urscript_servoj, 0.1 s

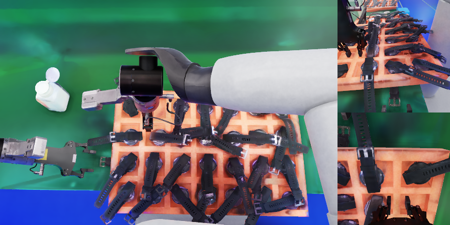R joints 94 -9 -121 -71 80 53 22, 366 120 67, 0 8 -100, 100 1 1, 28. L joints 81 112 -17 -84 -51 -47 -41, 253 283 42, -3 -81 -58, -100 4 -1, 42. Camera 132 11 866, 30 7 -95, 2 -100 -6
servoj([1.6459, -0.1550, -2.1156, -1.2392, 1.3987, 0.9305, 0.3821]) # right
rq_move(155) # right
servoj([1.4133, 1.9464, -0.3049, -1.4697, -0.8962, -0.8119, -0.7184]) # left
rq_move(103) # left

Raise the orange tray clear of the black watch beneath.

servoj([1.6093, -0.1492, -2.0911, -1.2274, 1.3539, 0.9468, 0.3895]) # right
rq_move(158) # right
servoj([1.4600, 1.9821, -0.3213, -1.4585, -0.9022, -0.8146, -0.6913]) # left
rq_move(105) # left
